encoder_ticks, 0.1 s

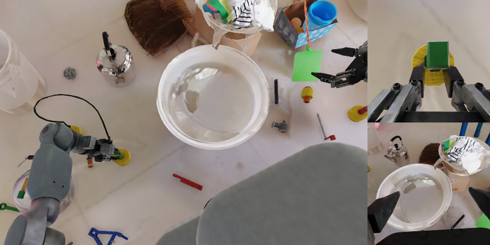R joints -134 51 110 121 53 -33 -50, 299 -463 537, 76 29 -58, 35 -94 0, 101. L joints 23 -53 30 -51 9 -30 73, 422 223 100, -25 -43 -87, -85 52 -2, 24. Camera 110 68 1198, 28 -14 -95, -44 -90 0
521,2627,3303,3427,2650,1675,1474,101,2305,1442,2391,1465,2145,1707,2880,24

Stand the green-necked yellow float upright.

521,2627,3303,3427,2650,1675,1474,101,2305,1434,2395,1481,2152,1700,2874,0
